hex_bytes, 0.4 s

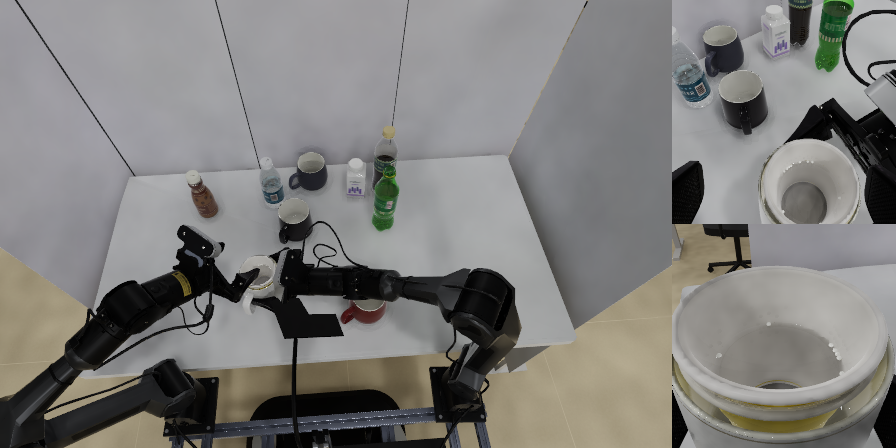R -171 806 370, -94 31 17, 17 0 98, 90. L -202 699 362, 48 59 65, 80 1 -60, 87. Camera 975, -1 84 54, 100 1 0

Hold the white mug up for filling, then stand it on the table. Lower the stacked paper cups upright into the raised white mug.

8037EE8127FB80680366D83571C7858A688B7871D8
